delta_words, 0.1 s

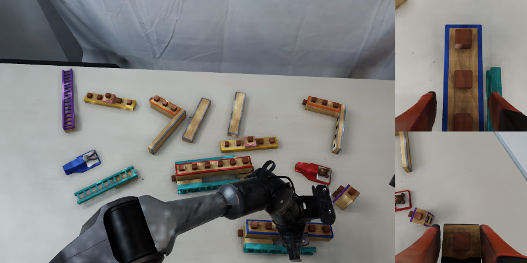R 414 525 208, 31 81 49, 85 -1 -52, 31. L 229 707 202, 47 88 -6, -5 -4 -100, 46. Camera 758, 0 83 55, 100 0 0

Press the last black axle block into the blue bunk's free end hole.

R right 0 tipaway 0 close 31 L right 6 down 3 tipright 1 close 1
